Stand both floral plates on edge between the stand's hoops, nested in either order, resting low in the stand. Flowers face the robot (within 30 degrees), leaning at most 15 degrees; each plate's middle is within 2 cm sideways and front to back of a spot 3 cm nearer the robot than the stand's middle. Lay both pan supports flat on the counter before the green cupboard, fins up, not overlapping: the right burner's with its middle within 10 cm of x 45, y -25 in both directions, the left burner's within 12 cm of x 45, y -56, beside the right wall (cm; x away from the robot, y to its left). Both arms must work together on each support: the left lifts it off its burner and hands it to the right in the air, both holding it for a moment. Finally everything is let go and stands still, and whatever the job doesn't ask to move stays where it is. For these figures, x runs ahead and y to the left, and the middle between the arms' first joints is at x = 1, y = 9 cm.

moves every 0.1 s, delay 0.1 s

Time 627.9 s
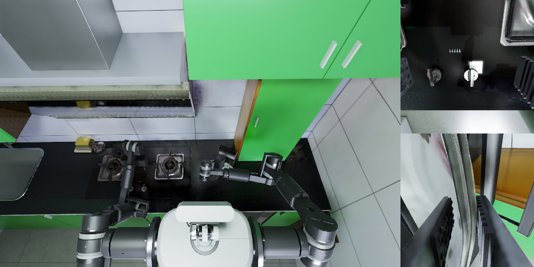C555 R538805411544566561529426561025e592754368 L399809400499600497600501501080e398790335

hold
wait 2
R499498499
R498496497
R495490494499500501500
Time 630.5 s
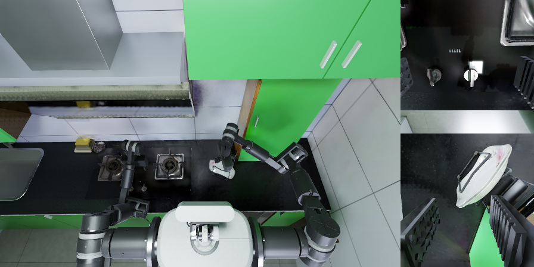C555 R534772395504599510471491595040e608738377 L399809400499600497600501501080e398790335

R500487496493489502500
R500491497495493501500
R501494499497496501500
R500497499
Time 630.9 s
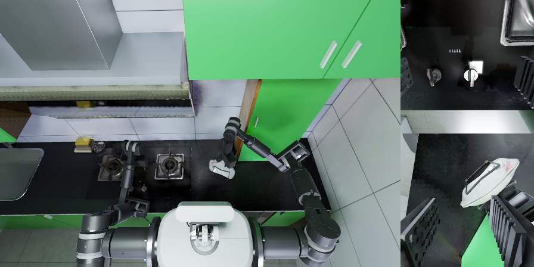C555 R534768393501600501458499591040e608736378 L399809400499600497600501501080e398790335

hold
hold
hold
L503499504501500500500e498499501
L510498513504500502500e493498504
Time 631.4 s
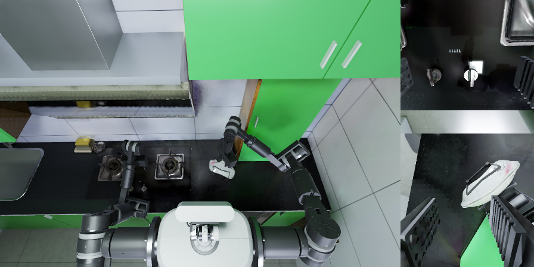C555 R534767393500600500457500590040e608735378 L399809400499600497600501501080e397790335

L521498523507500503500e488495507
L532499528509501503500e483493510
L542501527510501503500e479490512
L549506521510502502500e476489513
